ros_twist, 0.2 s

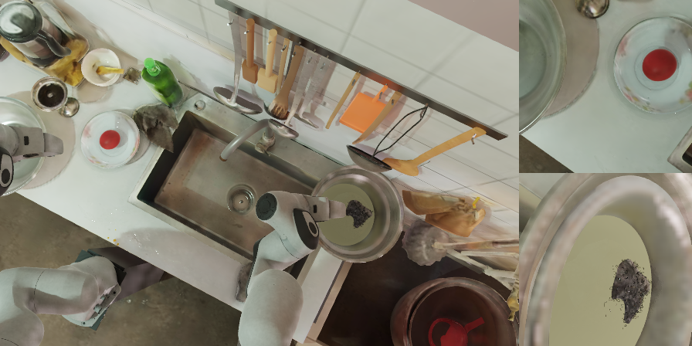R 512 -244 358, 27 -54 -80, 37 -71 60, 61. L 281 519 522, 0 0 -100, 58 -82 0, 77. Camera 364 -106 1629, 13 6 -99, 45 -89 0

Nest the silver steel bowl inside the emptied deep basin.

right_twist: {linear: {x: -0.050, y: 0.096, z: 0.198}, angular: {x: -0.02, y: -0.01, z: -0.01}}
right_gripper: {position: 0.059}
left_twist: {linear: {x: 0.000, y: 0.000, z: 0.000}, angular: {x: 0.00, y: 0.00, z: 0.00}}
left_gripper: {position: 0.078}
